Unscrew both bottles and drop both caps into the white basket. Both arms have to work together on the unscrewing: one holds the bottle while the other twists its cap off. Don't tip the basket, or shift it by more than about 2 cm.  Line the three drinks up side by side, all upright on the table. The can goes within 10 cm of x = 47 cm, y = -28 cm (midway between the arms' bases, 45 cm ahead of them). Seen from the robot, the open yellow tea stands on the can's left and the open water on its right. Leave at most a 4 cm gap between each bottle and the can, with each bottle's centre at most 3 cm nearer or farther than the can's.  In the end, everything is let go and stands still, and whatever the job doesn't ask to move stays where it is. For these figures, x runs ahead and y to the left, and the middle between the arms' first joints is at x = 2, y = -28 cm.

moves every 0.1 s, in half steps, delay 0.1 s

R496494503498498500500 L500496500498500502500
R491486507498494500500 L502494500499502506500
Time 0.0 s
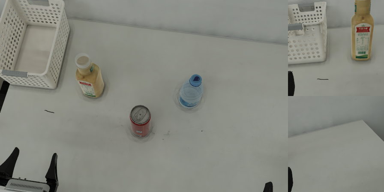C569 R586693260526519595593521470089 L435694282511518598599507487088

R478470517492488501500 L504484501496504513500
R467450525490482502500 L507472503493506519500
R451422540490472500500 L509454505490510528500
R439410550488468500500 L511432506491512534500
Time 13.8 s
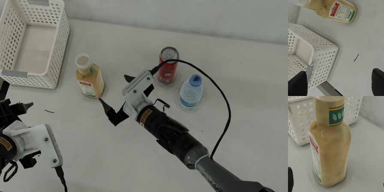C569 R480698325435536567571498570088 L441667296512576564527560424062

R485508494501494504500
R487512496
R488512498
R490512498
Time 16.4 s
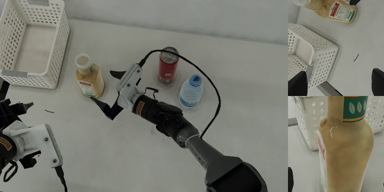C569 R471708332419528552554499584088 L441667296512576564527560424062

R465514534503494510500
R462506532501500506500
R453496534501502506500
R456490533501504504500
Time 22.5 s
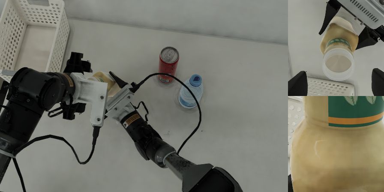C569 R471707335443502582575462554065 L467673319519589541484544412062

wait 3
L499510506498498500500
L500520512494498501500
L502526516494498501500
L503532518494498501500
L505530517
L505526517
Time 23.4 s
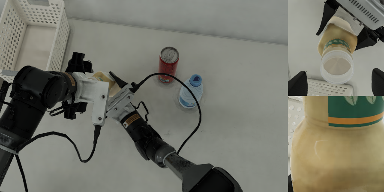C569 R471707335443502582575462554065 L467675319518590540483542411062

L504528516
L504530516
L504532516
L502526514
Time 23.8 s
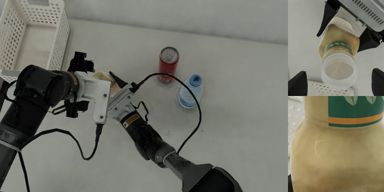C569 R471707335443502582575462554065 L467677321518590540483543411062

L502520510
L501516508
L501514506
L501514506
L501514506
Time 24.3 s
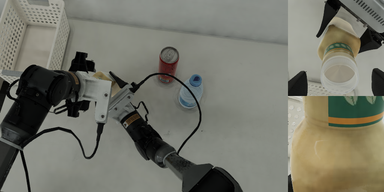C569 R471707335443502582575462554065 L468679321518590540484543411062

L501512506
L501508504
hold
hold
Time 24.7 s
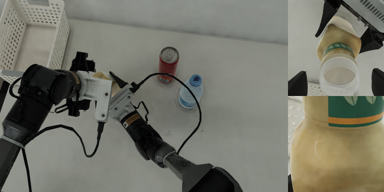C569 R471707335443502582575462554065 L467680322517590539484542411062

hold
hold
hold
hold
L500500500498500500460
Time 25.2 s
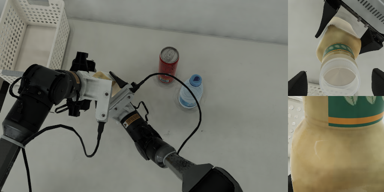C569 R471707335443502582575462554065 L468680322518590539484542411062

L500500500498500502460
L500498500498500502460
L500496498500500500463
L500496498500500500463
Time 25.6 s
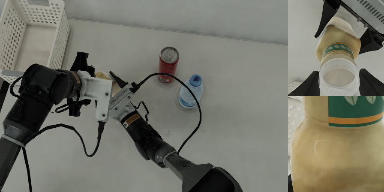C569 R471708336443502582575462554065 L468681322518590539484541410037

L500498498500500500463
L500498498491460481490
L500498498482418462490
L500496498476386447490
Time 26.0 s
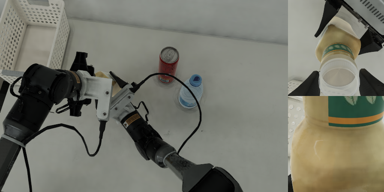C569 R471708336443502582575462554065 L468681322518591539494540409037

L500496498473372441490
L500496498473372439490
L500496498473374441490
L500496498473374441490
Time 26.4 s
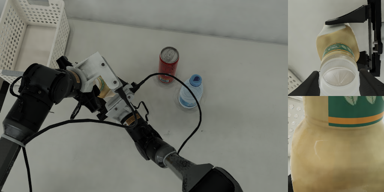C569 R471708336443502582575462554065 L468681322517591539564519426037

L499494496473374441490
L499492496473374441490
L499492494475374441490
L499492494475374441490
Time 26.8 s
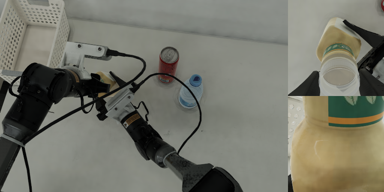C569 R471708336443503582575462554065 L468680322517591538598487489037

L499490494475374441490
R498496500 L499490494475374441490
R498496500 L497488494475374443490
R498496498 L497488494475376443490
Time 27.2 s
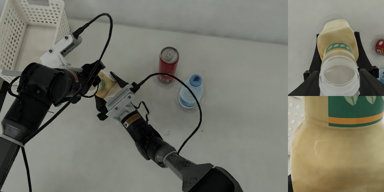C569 R472708336443503582575462554065 L468680322517591538572463559037

R498496500 L497486492475376443490
R498496500 L494476489488416459490
R498496500 L494466485501456478490
R498496500 L494470487507488493490
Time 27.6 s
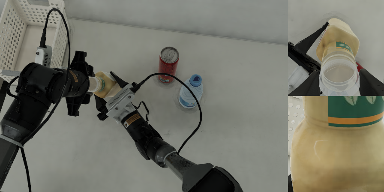C569 R472708336443503582575462554065 L467678322517591538513460591037

R498496500 L495482491506498499490
L495494495
L495498495
L495498495
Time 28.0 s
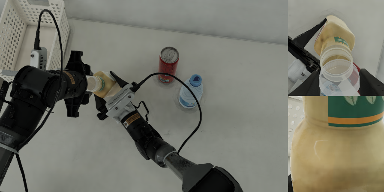C569 R472708336443503582576462553065 L467676321519590540509458590037

L495498495
L495498497
hold
hold
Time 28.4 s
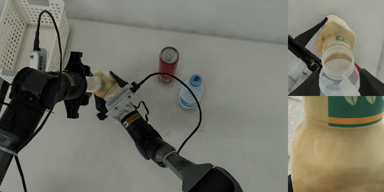C569 R471708336443502582575462553065 L467675320519589541509457590037

hold
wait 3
L493496507
L488492512504500501490
L469482525509502505490
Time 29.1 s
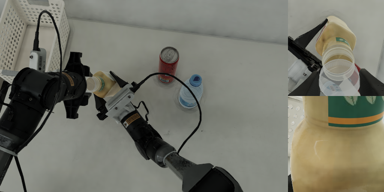C569 R471708336443502582575462553065 L467675320518589541509457590037

R502500500498502502490 L451472540511500506490
R509500505495506505490 L426462562518502511490
R515500508493510507490 L412460576519502515490
R526500514488520512490 L402474590517504520490
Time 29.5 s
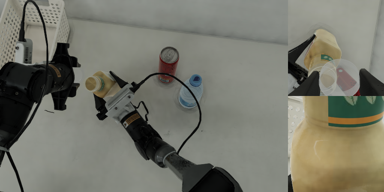C569 R472707336444502583576463553065 L458671326515587547510452587037

R537500519484526517490 L399486596514506522490
R546502521479532519490 L400504602512510524490
R552504522475534520490 L403514608510512525490
R552506524475536520490 L411528609508514525490
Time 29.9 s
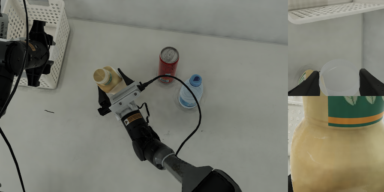C569 R477706339457505590587475543065 L442670341506586551519449584037

R553506526475538520490 L415538608508514525490
R553508532474538518490 L423550607506516523490
R554510538476538516490 L427556604505518521490
R551516543477534512490 L436560597505518521490
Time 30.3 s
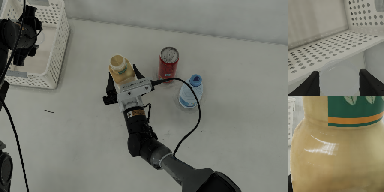C569 R487704344479512597597491522065 L429681358499587550531453582037

R548522547479532507490 L443560592507518519490
R539542543482524503490 L457546575507516517490
R528556538484516498490 L465528562508514513490
R512562524489506496490 L476502542509510509490
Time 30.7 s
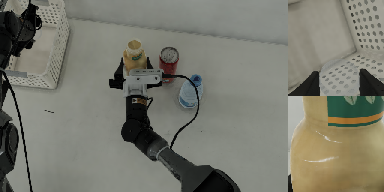C569 R495704351500519598600502500065 L421698370497588547543459580037

R500558516493498493490 L482482529511508506490
R489546508495492493490 L489468518513504504490
R484534504497488492490 L492460513513502504490
R483524505499488492490 L494458511512502502490
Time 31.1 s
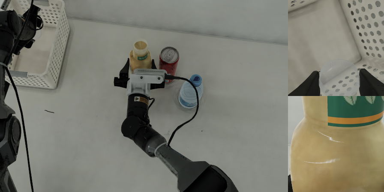C569 R499710353506522597600502493065 L419702374496589546547461579037

R483518505499488494490 L495458509512502502490
R483516505499488492490 L495458509512502502490
R483516505499486492490 L493458509512500502490
R482516503499486492490 L495462507510500500490
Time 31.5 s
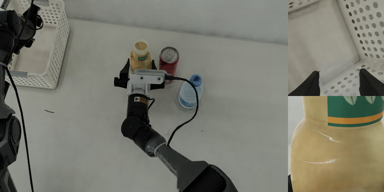C569 R499711354506522597600502493065 L419702374496588547547460578037

R482516503499486492490 L496466503508500501490
R484516502497488492490 L498474500
R488518500497490494490 L498486500
R492514499497494496490 L500496502
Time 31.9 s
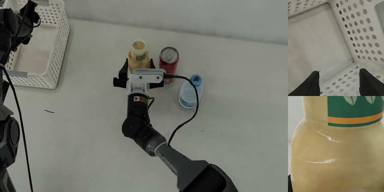C569 R497711354503522598600500497065 L418698375495586550548457577037

R498508498
hold
hold
R504498499
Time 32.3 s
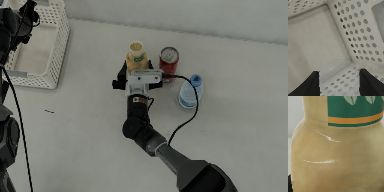C569 R496713354501523597600499500065 L418697375495586551548457577037

hold
hold
R502496502
R500494502
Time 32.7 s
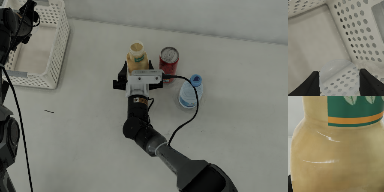C569 R496714354501523597600499499065 L418697375495586551548457577037

R500494500
R500494500
R500498500 L500502500500500500525
R500500502 L500502500500500500525
R500506502 L500502500500500500521
R500510500
R500514500500500500517 L501498496
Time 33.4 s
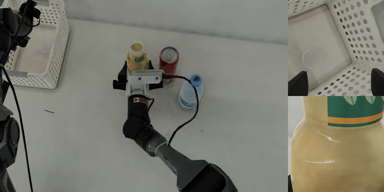C569 R496714354501523597600499499065 L418697375495586551548457577061

R500518502500500500517 L501492492
R500516502500502498514 L505480483498504502500
R500536498493500497500 L510466474499508504500
R497556494489498496500 L518452461499516508500
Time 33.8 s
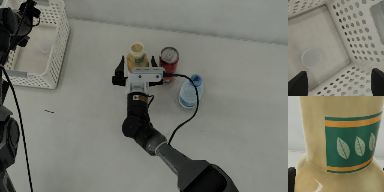C569 R497708355502517599600501498080 L418695375495585552548456576061

R497562492487498496500 L527446451500524512500
R497560482487498496500 L535448450498532516500
R496558474485496496500 L543452451499538520500
R495548454487496496500 L547460452497540523500
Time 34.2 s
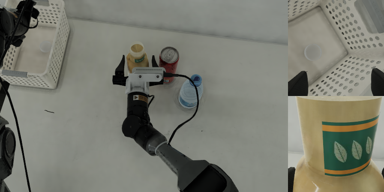C569 R497708355502517599600501497080 L420686369496584555561459568061

R493534440490496498500 L549466452497542523500
R498520421491494495500 L547470452497542523500
R500514409491492493500 L543474451498542525500
R515514399490486489505 L543476451498542525500
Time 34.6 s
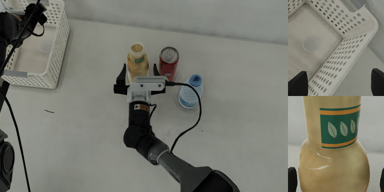C569 R498706346501518598600500499080 L428677363499582557579466551061

R526514395492480487505 L543480451498542525500
R544518392492472485505 L541482449498542525500
R558522392492468485500 L539486450498542525500
R575530395488468488500 L537488450498542525500
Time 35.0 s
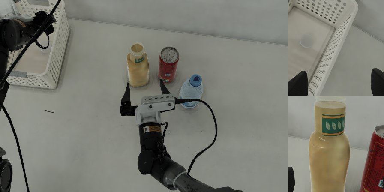C569 R503700329490518598599495511086 L434671355501581559593477530061

R588540404486468488500 L537492450498542525500
R603554420480474491500 L537496450498542525496
R611566432477480493500 L539498450498542525500
R616574454473490498500 L537502452497540523500
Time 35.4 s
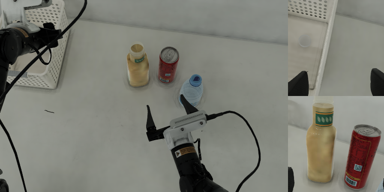C569 R520695313471519594595492531086 L440665346505580560600492503058

R619580472472496500500 L535504454497540523500
R607580488474504502500 L528508461497534521500
R595580498474508502500 L525512468495530517500
R571576501476510502500 L519518477494520511500
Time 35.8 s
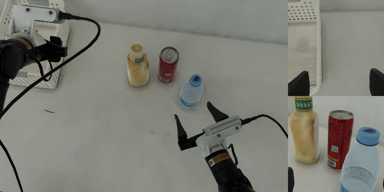C569 R535697310467523592594496535086 L444662340508579561599502485058

R553570502478510501500 L514522486493514507500
R536566499478510501500 L511524494492508503500
R526564498480510501500 L510526498492504501500
R522564497480512501500 L508528501492502499500
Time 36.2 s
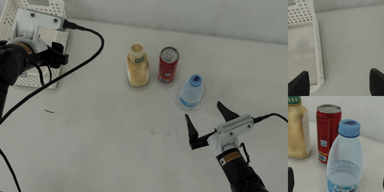C569 R540698311467524591594497535086 L445661337509578561597507478058

R520566497480512501500 L508528501492502499500
R520566499480512501500 L508526501492502499500
R520566497480512501500 L509524503492502499500
R518558497482510501500 L507522503492502499500
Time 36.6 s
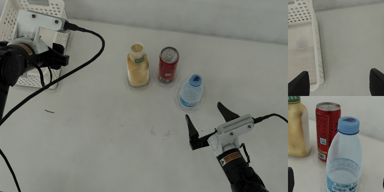C569 R541700311468526591594497534086 L445661337509579561597507477058

R512540498488508500500 L505520503494500499500
R506522499494504499500 L505516503
R502510500 L502510502
L502506502
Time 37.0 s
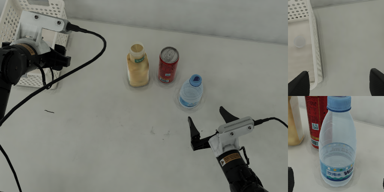C569 R543706310472531591595500530086 L446664337509580559597507476058

hold
hold
hold
hold
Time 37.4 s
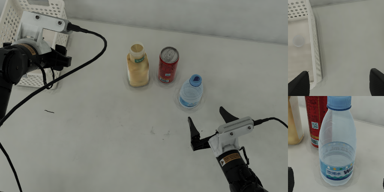C569 R543706310472531591595499530086 L446664337509581558597506477058

hold
R496510513
R491520524500500502500
R485532545505500503500
